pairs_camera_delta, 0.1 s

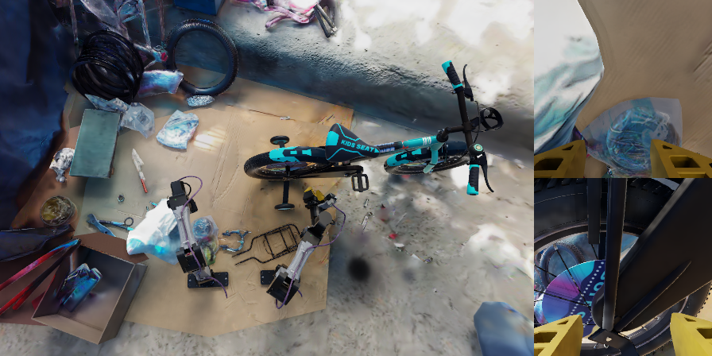R 217 59 1473, -3 -89 45, 70 31 65, 52. L -384 155 1549, -10 25 96, 92 -35 19, 37. Camera 1699, 7 -31 -95

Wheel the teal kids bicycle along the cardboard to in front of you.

R: position x=+18 y=-16 z=-9 rotation rx=+9.2 ry=-1.7 rz=+6.0 grip=-6 | L: position x=-45 y=-10 z=-32 rotation rx=+8.7 ry=-5.1 rz=-1.5 grip=-1
